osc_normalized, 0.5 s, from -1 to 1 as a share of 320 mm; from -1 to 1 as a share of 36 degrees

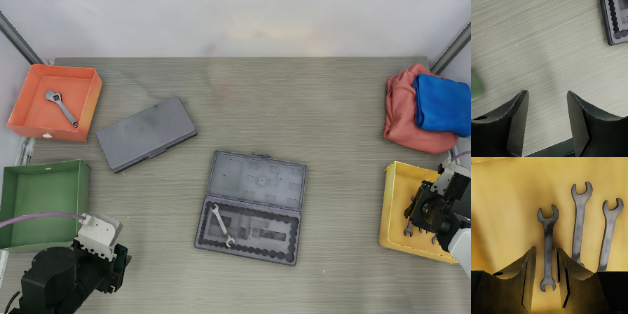R 324 -441 21, 48 -20 -85, -38 -93 0, 21. L 211 238 134, 68 -27 -68, -37 -93 0, 45. Camera 135 -7 863, 37 1 -93, 1 -100 0

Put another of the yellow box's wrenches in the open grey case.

[-0.013, 0.099, 0.280, -0.014, -0.055, 0.132, 0.89, 0.000, 0.000, 0.000, 0.000, 0.000, 0.000, 0.04]
